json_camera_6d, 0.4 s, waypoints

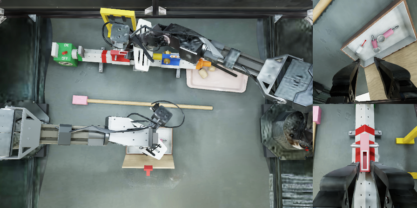R -96 -164 808, -61 5 79, 8 -99 12, 14. L -57 126 822, -12 18 98, 79 61 -1, 29. Camera 897, 1 -10 -99
{"right": {"position": [-0.096, -0.164, 0.808], "rotation": [-0.789, -0.132, -0.600, 0.076, -0.990, 0.119], "gripper": 0.014}, "left": {"position": [-0.057, 0.126, 0.822], "rotation": [0.598, -0.773, 0.211, 0.793, 0.609, -0.014], "gripper": 0.029}}

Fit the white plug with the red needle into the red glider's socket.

{"right": {"position": [-0.096, -0.164, 0.808], "rotation": [-0.789, -0.132, -0.600, 0.076, -0.990, 0.119], "gripper": 0.000}, "left": {"position": [-0.066, 0.112, 0.829], "rotation": [0.934, -0.281, 0.221, 0.308, 0.946, -0.098], "gripper": 0.029}}
